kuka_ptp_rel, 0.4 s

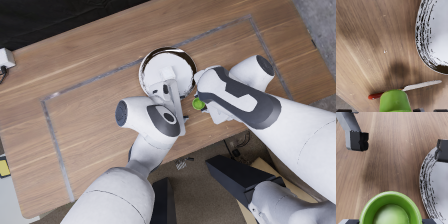R joints 36 17 -26 -137 64 138 -90, 469 -128 107, -1 50 -87, 100 1 -1, 48. L joints 9 26 -36 -127 -56 149 -4, 476 -57 127, -9 -66 -74, 97 -22 8, 67. Camera 401 38 817, 12 -5 -99, -38 -92 0

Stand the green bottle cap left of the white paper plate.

R: PTP_REL {A1 1.19, A2 0.58, A3 1.70, A4 1.42, A5 0.61, A6 0.94, A7 2.48}
R: GRIP(43.4)
L: PTP_REL {A1 3.34, A2 -1.33, A3 -1.26, A4 -1.51, A5 -6.72, A6 -0.86, A7 0.53}
L: GRIP(69.4)
